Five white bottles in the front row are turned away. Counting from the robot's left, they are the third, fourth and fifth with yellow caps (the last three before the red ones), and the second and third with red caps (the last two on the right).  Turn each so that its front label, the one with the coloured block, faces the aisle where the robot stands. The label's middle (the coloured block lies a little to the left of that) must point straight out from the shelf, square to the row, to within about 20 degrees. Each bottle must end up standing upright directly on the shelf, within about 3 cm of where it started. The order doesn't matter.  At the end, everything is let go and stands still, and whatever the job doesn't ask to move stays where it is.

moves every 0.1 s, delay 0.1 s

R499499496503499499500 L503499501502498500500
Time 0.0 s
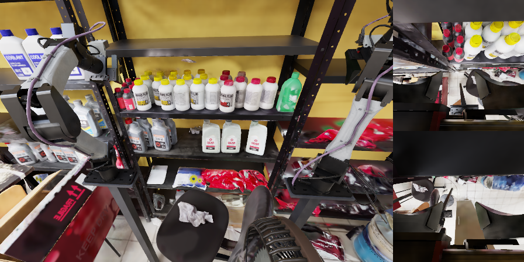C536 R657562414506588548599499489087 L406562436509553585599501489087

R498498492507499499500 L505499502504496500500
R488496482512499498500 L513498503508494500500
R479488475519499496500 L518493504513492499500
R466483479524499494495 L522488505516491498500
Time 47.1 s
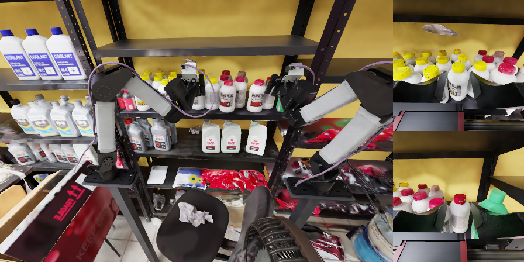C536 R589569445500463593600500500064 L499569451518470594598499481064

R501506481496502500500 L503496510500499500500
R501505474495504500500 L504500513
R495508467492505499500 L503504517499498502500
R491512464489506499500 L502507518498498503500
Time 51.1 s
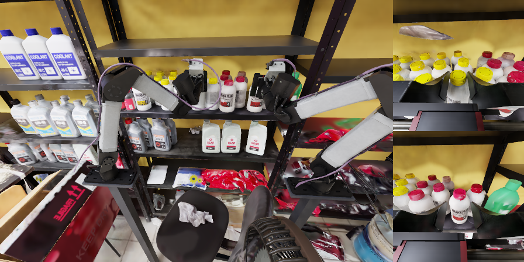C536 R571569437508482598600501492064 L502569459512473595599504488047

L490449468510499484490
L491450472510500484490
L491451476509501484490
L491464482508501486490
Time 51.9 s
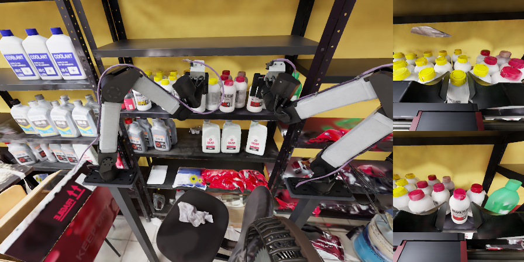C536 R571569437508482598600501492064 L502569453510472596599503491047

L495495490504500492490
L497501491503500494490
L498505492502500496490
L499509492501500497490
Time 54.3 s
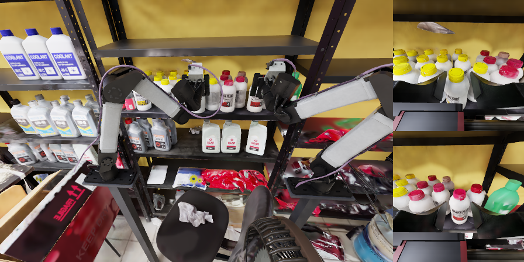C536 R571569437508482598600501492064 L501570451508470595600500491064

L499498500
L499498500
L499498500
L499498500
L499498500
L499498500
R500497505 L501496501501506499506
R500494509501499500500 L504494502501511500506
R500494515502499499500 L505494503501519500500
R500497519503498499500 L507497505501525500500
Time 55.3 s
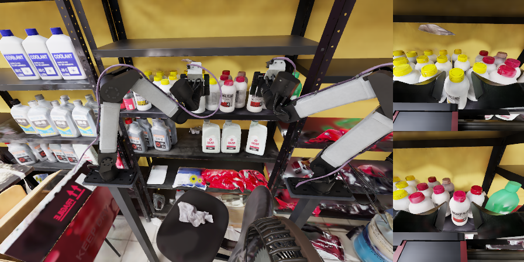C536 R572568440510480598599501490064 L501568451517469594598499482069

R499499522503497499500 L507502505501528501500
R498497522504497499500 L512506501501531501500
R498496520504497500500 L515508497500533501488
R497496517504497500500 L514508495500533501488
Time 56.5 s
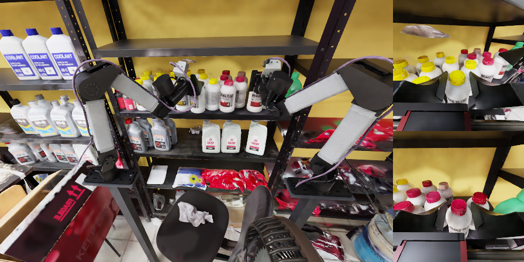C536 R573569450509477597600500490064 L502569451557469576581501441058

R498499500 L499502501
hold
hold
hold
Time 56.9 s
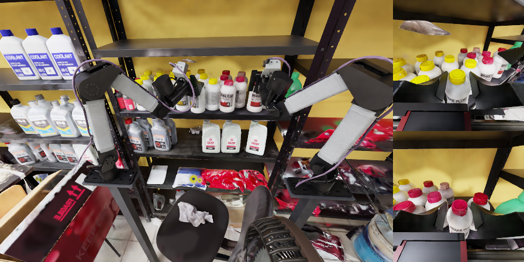C536 R572569450508476597600500492064 L502570451557470576580500440058

R500501500500500500469 L499499500501500500475
R501501500500500500469 L499499501501500500475
R500501500500500500481 L500499500501500500484
R500501500499500500486 L501499499501500500487
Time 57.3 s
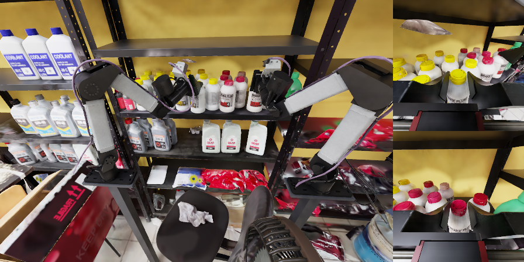C536 R572569450508476597600500491047 L501570452557470576580499440047

R500501500499500500486 L501499500501500500487
R500501500499500500486 L501499500501500500487
R500489498504499502490 L499483497504500496490
R500477497508499505490 L496468495508500491490
R501465495511498507490 L494453493511500488490
R501453493514498509490 L491438491514500484490
R502442492516498510490 L489428490515500483490
R502442492516498510490 L489428490515500483490
R503443491516498510490 L489429490515500483490
R503443490516498510490 L490429490515500483490
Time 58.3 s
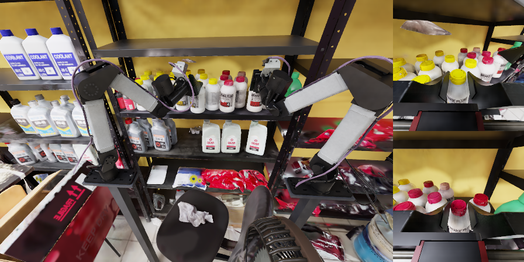C536 R572568451508477597600500491047 L501570452557470576580500440047

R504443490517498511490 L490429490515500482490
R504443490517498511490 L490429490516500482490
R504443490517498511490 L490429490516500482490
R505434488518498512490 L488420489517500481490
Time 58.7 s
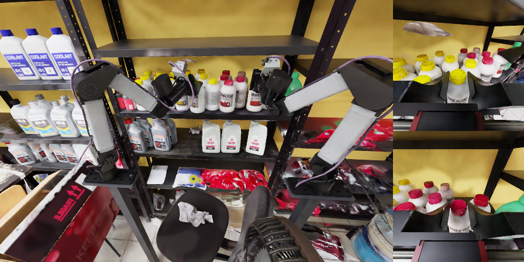C536 R572563451508474596600502492047 L501565451557467576580499440047

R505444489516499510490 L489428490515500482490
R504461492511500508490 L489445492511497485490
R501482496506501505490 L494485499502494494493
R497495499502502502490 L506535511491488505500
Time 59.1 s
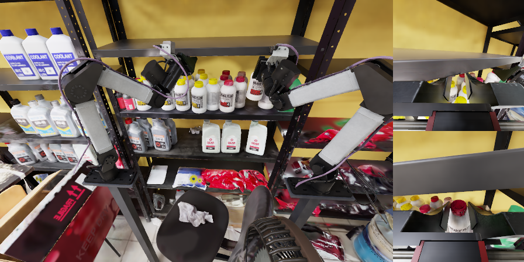C536 R573553449510466593599509493047 L496541448547445569580492440034

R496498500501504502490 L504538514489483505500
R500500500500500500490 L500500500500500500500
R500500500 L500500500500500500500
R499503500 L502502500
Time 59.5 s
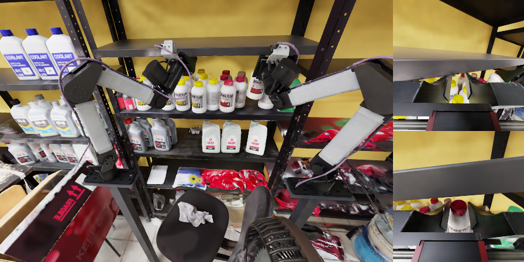C536 R573553449511466594599508492047 L496540447543446572583491444034

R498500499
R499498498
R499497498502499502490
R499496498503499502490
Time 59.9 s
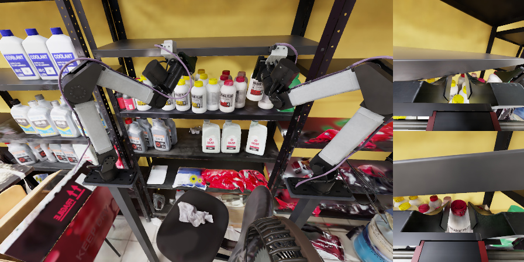C536 R573553449510468594599507492047 L496540447543446572583491444034

R499495498503499502490
R499499498502501502490 L501505500499500501500
R499502498501503501490 L501509499498500502500
R498509500499505501490 L501517498496499504505
R497517502497508500490 L501525497493498506505
R493525503495509498490 L501535496491497509510
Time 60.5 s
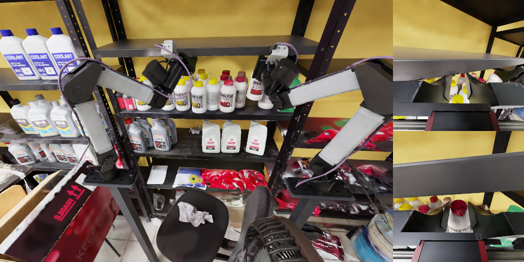C536 R572554449513467594599508489047 L496540446543446572582491444039

R490531505493510497490 L501545497488495511507
R491530505492510497490 L503556498485494514510
R492526505493510497490 L505567500483493517506
R495521504495509498490 L508578502480493520510
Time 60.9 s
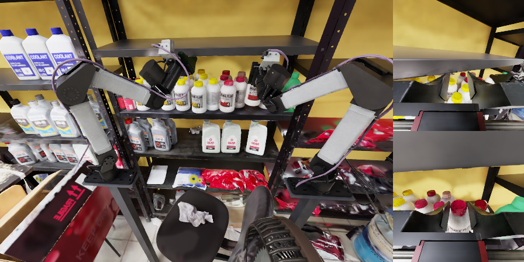C536 R569562450517473595598504483047 L494540442541447574583488445051

R497514502497507499490 L509579507481494521507
R498511501498505499490 L510576510483494521500
R497513501498504499490 L510580508482494522500
R496513502498504498490 L510576507483495521505
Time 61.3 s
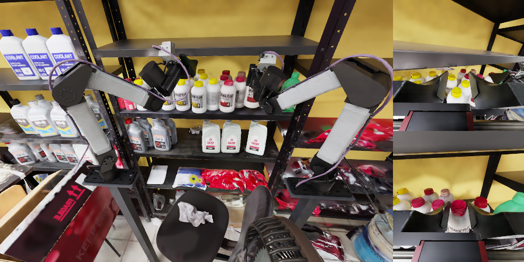C536 R570562451521473594598504480047 L494543442541451577584488448056

R495514502497503498490 L510574507484496521505
R494516502497503498490 L509578506483495522500
R495514502497502498490 L508574505484495521500
R494513502497502498490 L508572505485496520500
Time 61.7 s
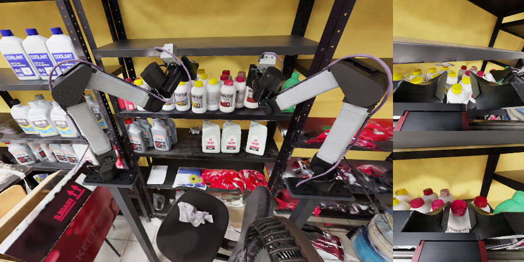C536 R569563451522473594598505479047 L495548441542456579585489449060

R494516502497502497490 L507576504484495521500
R494515502497502497490 L507573504484495520500
R494515502497501497490 L507571504485496520500
R494516501497501498490 L506573503485496521505
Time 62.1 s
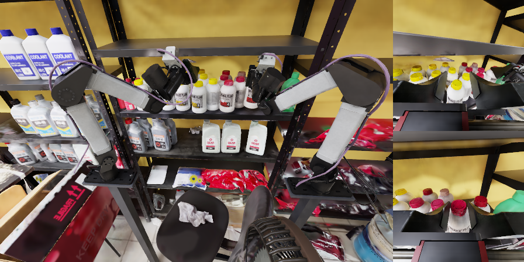C536 R569564451522473594598504478047 L496551441542460581586490450061

R494517501497501498490 L506577502484496522505
R494517501497501498490 L506575502484496521500
R494518501496501497490 L505571502485496520500
R494520501496501497490 L504569502486496519500
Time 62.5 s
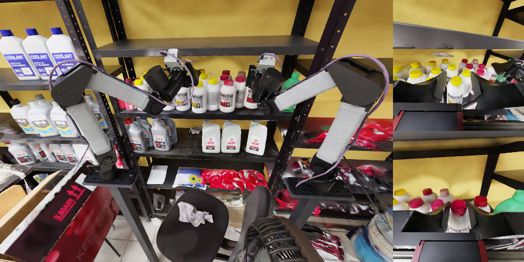C536 R570564451522473594597505478047 L496554440544464582586491450064

R494524502494501496490 L504567502486496519500
R494527502493501495490 L504565502487497518500
R494529502492501494490 L503564503487497518500
R494529502492501494490 L503562503488497517500
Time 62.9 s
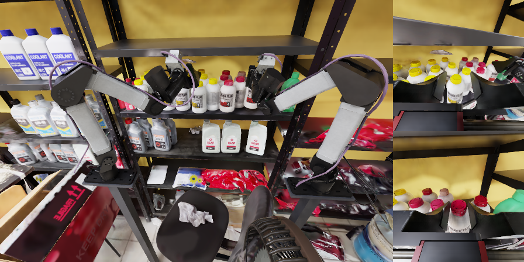C536 R570564451523473594597505478047 L497555440544465583587492451064

R494529502493501494490 L503562503488497517500
R494528502493501494490 L502561503488497517500
R494527501493501495490 L503555503489497516500
R495522500494501496490 L504543503491498512500
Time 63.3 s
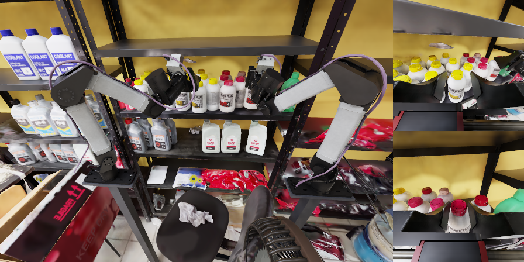C536 R569565451523474594597504478047 L496562440545473585588496452064

R495518500496501497490 L504531503494499509500
R495514500497500498490 L503521502496499506500
R496511499 L502510501498500503500
R496510499498500498517
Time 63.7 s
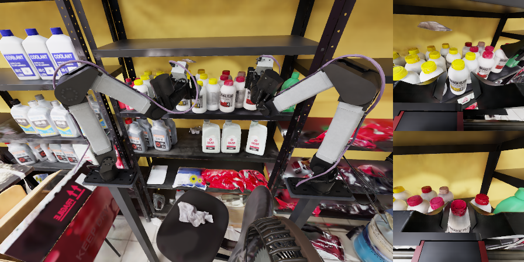C536 R569566451523474594597503477047 L497571441545481587589500454065

R496510499498500498517 L501498500
R496511499498500498513 L501497500
R495521501493500494500 L500497500
R494529502490500492500 L500497500
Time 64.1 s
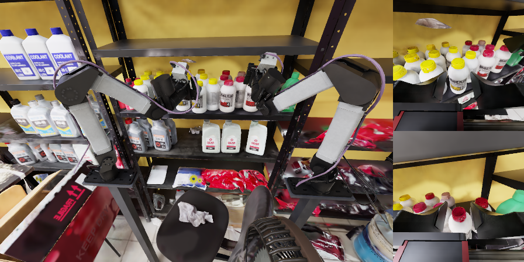C536 R569561450524468592597511479062 L497571441546482587589500454065

R495530503489501491500 L500497500
R497529504490501491500 L500497500
R498529504490501492500 L500497500
R499527504491501492500 L500497500
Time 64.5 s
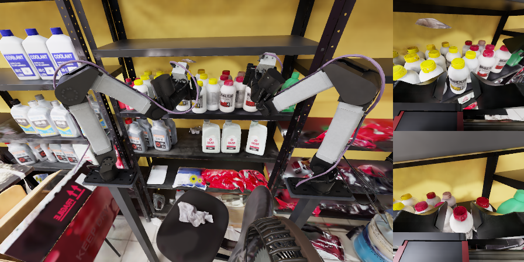C536 R568563451522471593597508479062 L497571441546482587589500454065

R500523502492501494500 L500497500
R501515501495501496500 L500497500
R501506500497501498500 L500497500
R502502500 L500498500
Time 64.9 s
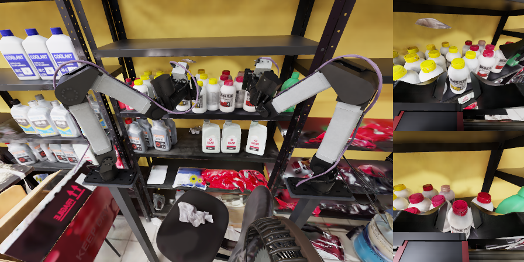C536 R567568451521475595598501479062 L497571441546482587589500454065

L500498500
R502498499 L500497500
R502498499 L500497500
R502498499 L500498500
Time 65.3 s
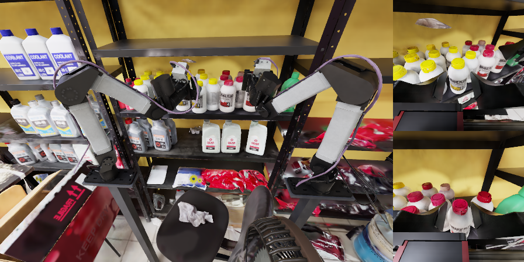C536 R568569451521476595598501478062 L497571441546482587589500454065

R501498500 L500498500
R501498500 L500498500
R501498500 L500498500
R501498500 L500498500
R501498500 L500498500
R501498494501501501500 L501494502501500499500
R500498489 L503491504502501499500
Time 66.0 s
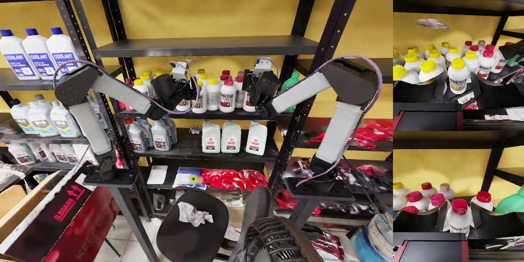C536 R568570451522477595597500477062 L497571441545481587589500454065

R499497477 L505490508503501498500
R499493467503501502500 L507490511505502497500
R503488458505499503500 L509493514505503498500
R507484454507498504500 L508495515505503499500
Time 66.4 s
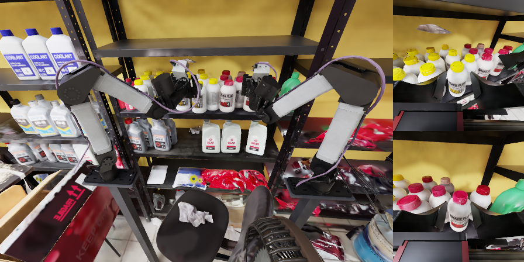C536 R566573443520478596598497479062 L499569443545478587589498453065

R509484465507499505500 L506493511504503499500
R518485471507497504500 L507492510505503498500
R526489473507494503500 L508493512505503499500
R536490484507492502500 L509495515506503499500
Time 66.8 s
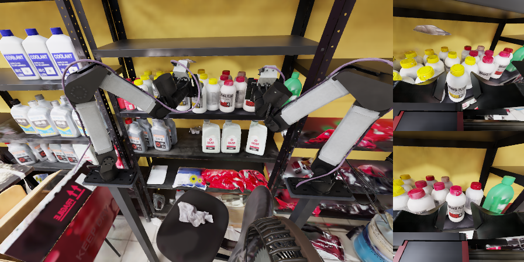C536 R571573432518476595598498481062 L500568446545475585588498453065

R537486501509489503500 L509495515506503499500
R522489510507490502500 L507495511505503500500
R511495519505488499500 L507495509505503500500
R505496526504487498500 L506496509505503500500
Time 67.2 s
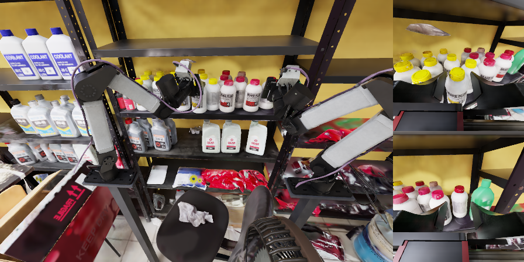C536 R583569432516469594599502484062 L502568449546472584587497451065

R506496523503490499500 L505498509504502500500
R501497525503490500500 L505501509503502502500
R495495527503490500500 L504502508503502502500
R497493527504493500500 L503500506503502502500
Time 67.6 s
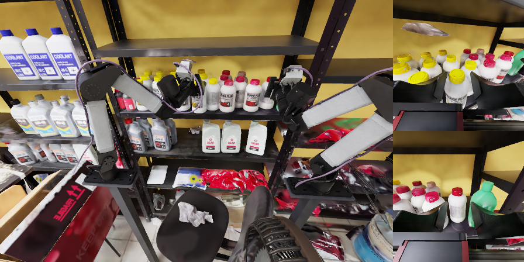C536 R589573441512470595599498487062 L503569451546470583587497451065

R498485522506494502500 L503501505503501502500
R494481513507494503500 L502499504502501502500
R495477507508495504500 L502500504502501502500
R495477505508496504500 L502500504502501502500
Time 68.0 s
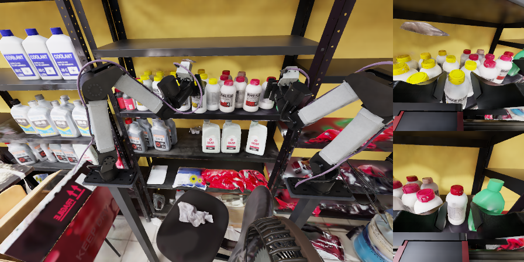C536 R589574444510471595599497489062 L503569451546469583587497450065

R496477504507496504500 L502500504502501502500
R497478504507497504500 L502500504
R497478504507497504500 L501500502501501502469
R498482503506498503500 L501499501501501501469
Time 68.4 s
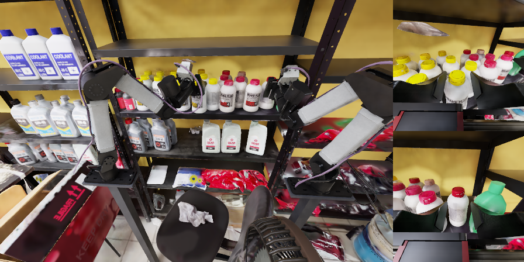C536 R589571445509468594600500491062 L503569452547469582586499450050

R499489501504498502500 L500500500500500501480
R499495500 L501500500500500500487
L500500500500500500487
L500500500500500500487
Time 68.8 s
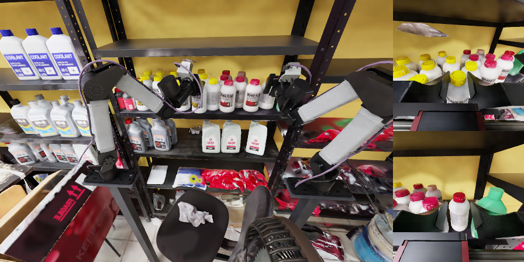C536 R588569445508466594600501492062 L503569452548469582586499450047

L499485498503501496490
L497471496507501491490
L494456493509501488490
L492442491512501484490
L490431490513501482490
L487419489514501481490
L487420489514501481490
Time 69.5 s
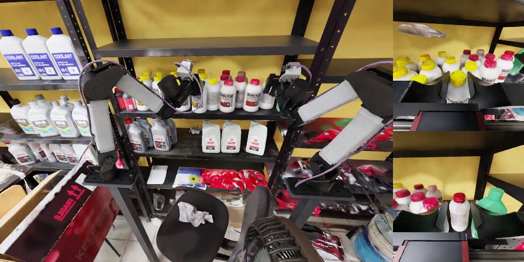C536 R588569445508465594600501492062 L504568452548469582586500450047

L486422488514501480490
L485423487514501480490
L484424486514501479490
L484424486514501479490
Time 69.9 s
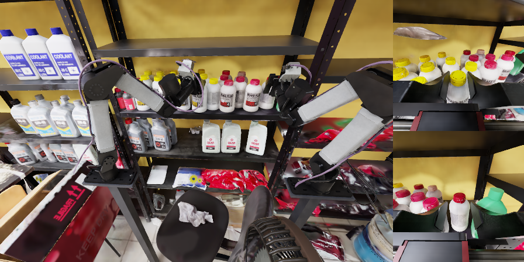C536 R588569445508465594600501492062 L504568452548469582587501450047

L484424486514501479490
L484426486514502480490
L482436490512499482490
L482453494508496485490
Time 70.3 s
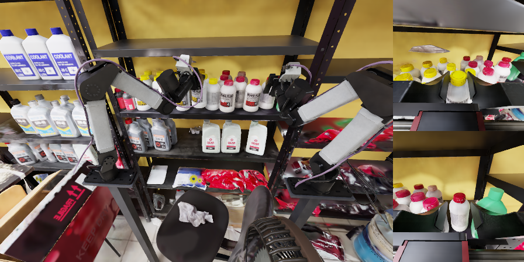C536 R588569445508465594600501492062 L502555451545460580586497450046

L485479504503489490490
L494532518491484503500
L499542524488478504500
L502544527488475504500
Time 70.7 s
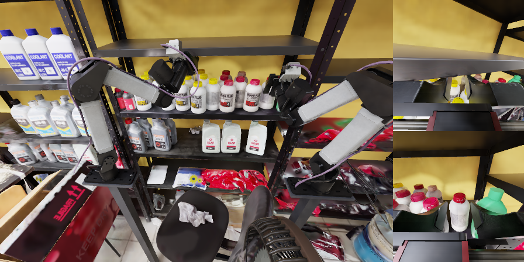C536 R588569445508465594600501492062 L498542452529449581591488460033

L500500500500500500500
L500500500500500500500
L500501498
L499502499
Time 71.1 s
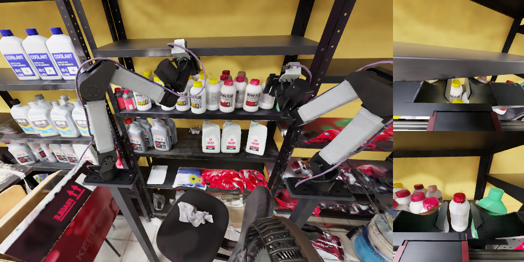C536 R588569445508465594600501492062 L499543453527451583592489463033

L499502499
R500497503 L501507497499502500500
R500495506501499500500 L502512495497503501500
R500496511 L504523492495505504517
R501501515 L507534489493507507517
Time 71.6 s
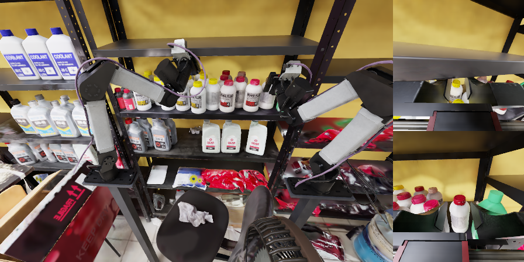C536 R589567447509464593600502491062 L498542453528451583592489463044

R499503517500498498494 L510546490490510511528
R498502517501497499494 L515558494487511514517
R498501516501497499494 L518569499485511517510
R498498510502497500500 L520570501486509517500
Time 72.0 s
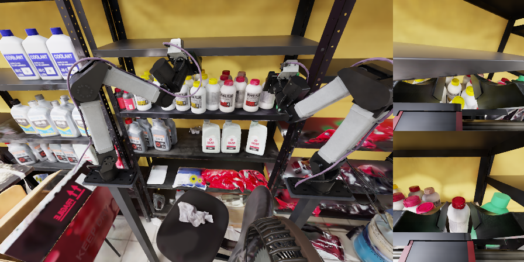C536 R589569452509465593600500491057 L498542449534451580589489456066

R497496504502497501500 L518570504486506517500
R497496501502497501500 L515571507486503517500
R498497500502498501500 L513571508486501517500
R498497500502498501500 L512571508486501518500
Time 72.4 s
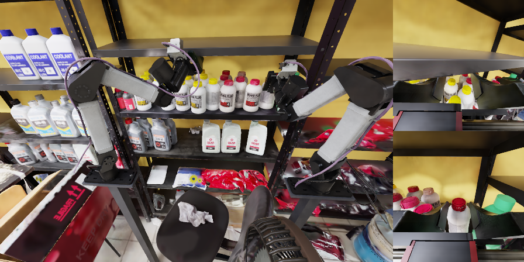C536 R589568453508465593600500491055 L499541448537450578587489452066

R498497500 L512571509486500518500
R499498506 L513577510484502520500
R500500510 L512574511485502519500
R500502513 L511569511487502517500
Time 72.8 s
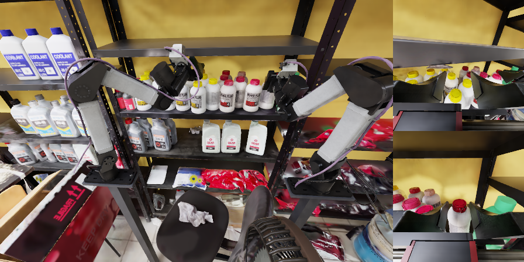C536 R589567455507463593600500492055 L501551449543459581587493450066

R500504510 L509561510490501513500
R500505507 L508558508492500511500
R501504504 L507551506493500510500
R501502502 L504542505495500508500
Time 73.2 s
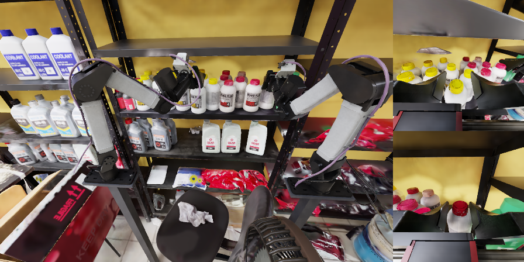C536 R589568458506463593600501493055 L502562450546467582586496450066

R501502501 L503532504496499506500
L502529504497499505500
R501501500500500499477 L502528504496499506500
R501501500500500499477 L501528504496499506500
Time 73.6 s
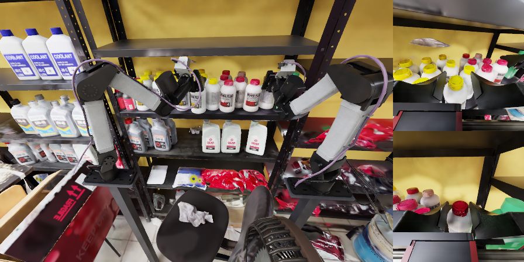C536 R590568458507463593600501493047 L503564450547467582586496449066

R499502500500500499486 L501526504496499506500
R499502500500500499487 L501526504496499506500
R499501500500500499487 L501526504496499506500
R499488497505499500490 L501526504496498506500
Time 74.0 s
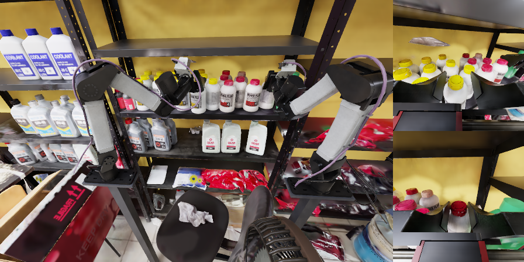C536 R590568458507463592600501493047 L503566450547468582586497449066

R500474493510499502490 L501523504496499505500
R500461490514499503490 L501516503497499504500
R501449487518499504490 L499508502
R501440483520499505490 L499504501
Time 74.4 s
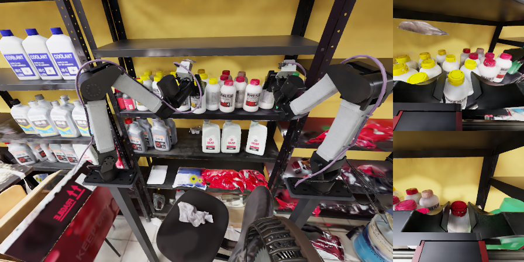C536 R590568458507463592600501493047 L503570451548471583586498449066

R501430480521499506490 L500504501
R502431480521499506490 L500504501
R501432476520500506490 L499503501
R500433472520500506490 L499502501
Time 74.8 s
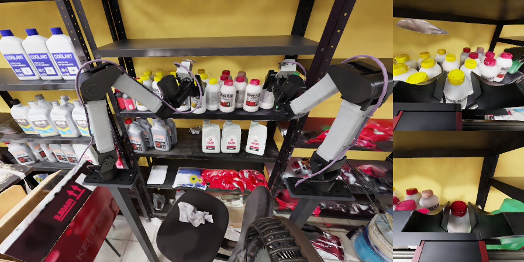C536 R589567458506463593600500493047 L503570451548472583586499449066

R500436467519501506490
R503441463518502507490
R506449461516504507490
R508459460513505507490
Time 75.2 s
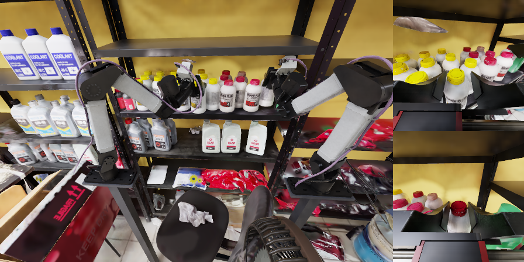C536 R587562452506460591600501494047 L503571451549473583586499449066

R507467462511506506490
R506470465510505506490
R505469469510505506490
R505468472511504506490
